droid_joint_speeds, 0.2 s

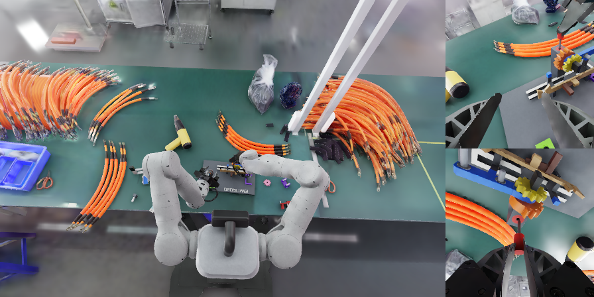R joints 22 -62 -46 -100 -43 -10 31, 533 -61 165, 55 19 -81, -33 95 0, 13. L joints -32 -78 74 -130 -119 -41 47, 432 91 168, 79 -22 -57, -41 -88 -22, 58. Camera -104 26 1395, 48 0 -88, 3 -100 1

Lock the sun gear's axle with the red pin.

[-0.04, -0.01, -0.01, 0.01, -0.02, 0.03, -0.01, 1.00, 0.00, 0.00, 0.00, 0.00, 0.00, 0.00, 0.00, 0.28]
